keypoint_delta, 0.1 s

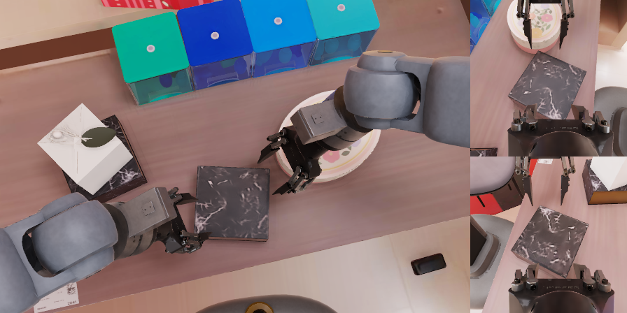R 59 860 194, -44 88 -20, -40 1 91, 59. L -58 856 123, 44 87 21, 40 1 -91, 60. Camera 958, 0 97 26, 100 0 0

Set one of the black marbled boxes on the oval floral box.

R502499473479498508502499525 L495499525489503484516501484
